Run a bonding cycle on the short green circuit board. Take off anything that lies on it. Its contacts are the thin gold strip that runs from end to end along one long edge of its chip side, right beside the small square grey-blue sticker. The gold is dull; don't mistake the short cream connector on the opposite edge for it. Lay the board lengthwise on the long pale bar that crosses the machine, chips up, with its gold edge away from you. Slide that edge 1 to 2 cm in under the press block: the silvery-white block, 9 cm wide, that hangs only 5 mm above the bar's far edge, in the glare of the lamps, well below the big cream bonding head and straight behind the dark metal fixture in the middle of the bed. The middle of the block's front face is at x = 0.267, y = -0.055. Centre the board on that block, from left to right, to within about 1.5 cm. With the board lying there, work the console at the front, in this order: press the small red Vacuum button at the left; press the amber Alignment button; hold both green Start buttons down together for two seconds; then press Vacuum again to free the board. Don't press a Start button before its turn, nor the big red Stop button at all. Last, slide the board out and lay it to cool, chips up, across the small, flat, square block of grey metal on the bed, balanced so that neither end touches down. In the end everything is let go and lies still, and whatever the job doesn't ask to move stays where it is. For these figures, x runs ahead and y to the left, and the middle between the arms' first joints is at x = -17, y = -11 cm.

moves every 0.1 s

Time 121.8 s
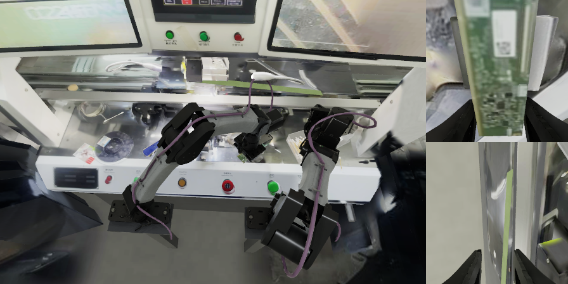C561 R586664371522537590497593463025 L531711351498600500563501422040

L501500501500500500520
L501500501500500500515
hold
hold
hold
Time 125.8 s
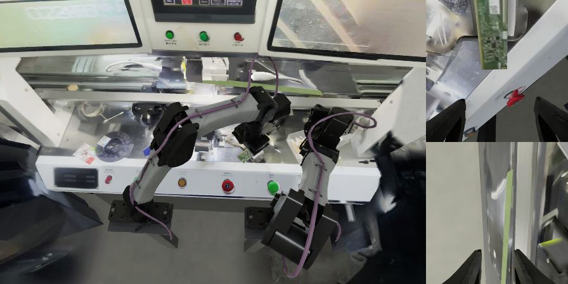C561 R586664371522537590497593463025 L530688347497600499563501422057

L501494500
L501494500
L501495500
L501497500
L500499499
hold
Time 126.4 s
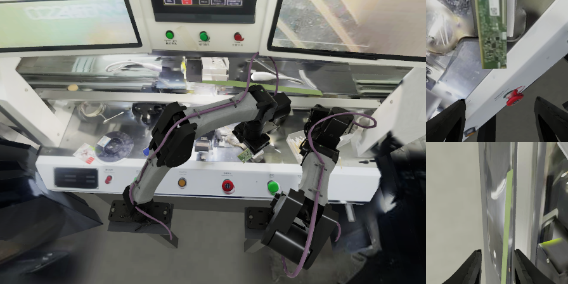C561 R586664371522537590497593463025 L530686347498600500563501422057

hold
hold
hold
hold
hold
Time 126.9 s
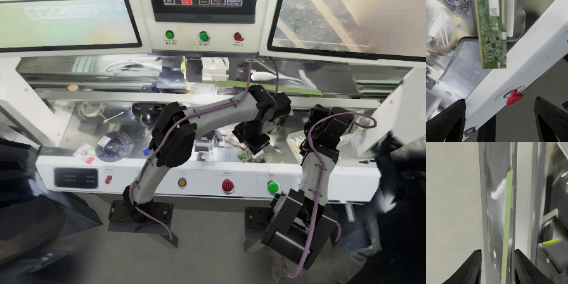C561 R586664371522537590497593463025 L530686347498600500563501422057

done
